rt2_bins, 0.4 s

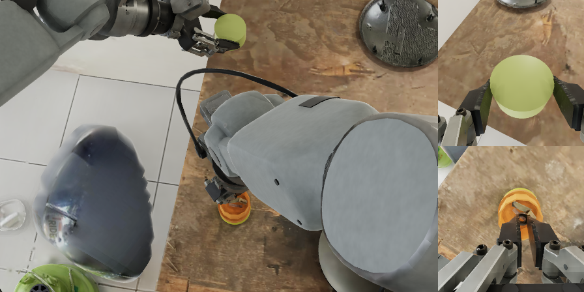R 428 -156 78, 1 1 -100, 65 -76 0, 12. L 708 -114 107, 31 -70 -64, -92 -40 0, 55. Camera 202 -161 960, 33 4 -94, 13 -99 0

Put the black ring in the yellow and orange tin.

0 127 128 112 127 128 128 192 128 128 128 128 128 128 145
